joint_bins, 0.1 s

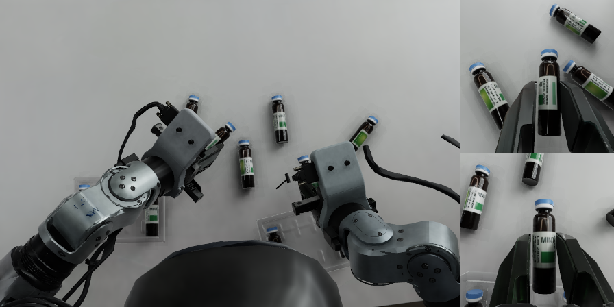R joints -4 -29 6 -47 85 69 -54, 193 -105 41, 57 22 -80, 20 -97 -12, 18. L joints -31 46 -33 -28 -50 50 1, 257 24 39, 45 -63 -64, -78 -62 6, 18. Camera 118 11 723, 18 -1 -98, -8 -100 0

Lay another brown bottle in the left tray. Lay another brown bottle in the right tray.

133 128 127 125 124 126 135 10 134 129 132 124 125 126 133 11
